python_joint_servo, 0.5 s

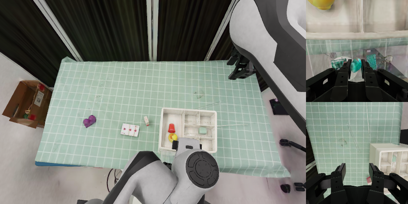R joints 0 -5 4 -107 1 102 48, 534 -205 409, 0 1 -100, -100 -2 0, 46. L joints -4 -22 -54 -153 -26 137 -79, 228 -81 166, 0 0 -100, -5 -100 0, 19. Camera 218 20 842, 38 3 -93, 10 -100 1
right.servo_j([0.000, -0.086, 0.078, -1.859, 0.011, 1.772, 0.845])
right.gripper.move(0.046)
left.servo_j([-0.078, -0.380, -0.941, -2.670, -0.454, 2.388, -1.376])
left.gripper.move(0.019)

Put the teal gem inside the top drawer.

left.servo_j([-0.073, -0.374, -0.948, -2.672, -0.451, 2.397, -1.378])
left.gripper.move(0.004)
